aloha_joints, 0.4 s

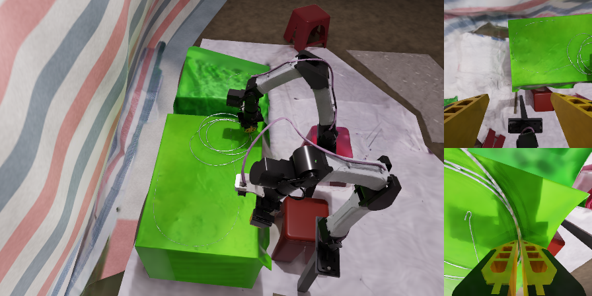R joints -2 110 70 -49 -1 66, 337 -239 11, 0 1 -100, -93 -37 -1, 4. L joints 14 77 98 -84 7 10, 272 275 302, 45 -2 -89, 2 -100 3, 94. Camera 283 762 1192, 10 -60 -80, -99 -17 0
[0.241, 1.352, 1.708, -1.473, 0.125, 0.181, 1.00, -0.034, 1.923, 1.215, -0.857, -0.009, 1.160, 0.04]

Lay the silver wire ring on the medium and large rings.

[0.241, 1.352, 1.708, -1.473, 0.125, 0.181, 1.00, -0.023, 1.941, 1.215, -0.855, -0.004, 1.174, 0.00]
